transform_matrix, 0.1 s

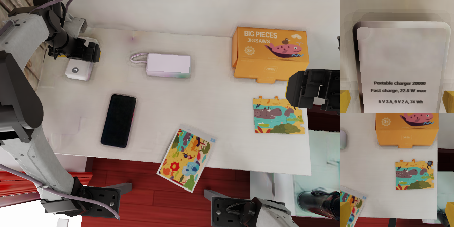R 271 -280 310, 47 1 -88, 2 -100 -1, 94. L 457 324 29, 20 -2 -98, -8 -100 1, 93. Camera 97 -7 698, 26 2 -97, 8 -100 0
right matrix: 0.885 0.017 0.466 0.271 0.012 -1.000 0.014 -0.280 0.466 -0.007 -0.885 0.310; gripper: 0.094
left matrix: 0.977 -0.081 0.197 0.457 -0.078 -0.997 -0.023 0.324 0.198 0.007 -0.980 0.029; gripper: 0.093

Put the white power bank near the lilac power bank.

right matrix: 0.884 0.017 0.467 0.271 0.012 -1.000 0.015 -0.280 0.467 -0.007 -0.884 0.311
left matrix: 0.980 -0.082 0.179 0.451 -0.078 -0.996 -0.031 0.322 0.181 0.017 -0.983 0.021; gripper: 0.086
